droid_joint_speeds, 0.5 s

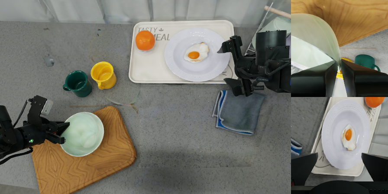R joints 4 126 77 -2 -21 74, 514 -150 111, 52 41 -75, 70 30 65, 85. L joints 30 109 42 -4 41 41, 326 323 95, 50 -43 -75, 37 89 -27, 5. Camera 144 2 734, 39 12 -91, 5 -99 -11

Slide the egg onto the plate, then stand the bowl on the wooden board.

[0.00, 0.00, 0.00, 0.00, 0.00, 0.00, 0.00, 0.00, 0.13, -0.01, 0.14, 0.00, -0.01, 0.58]
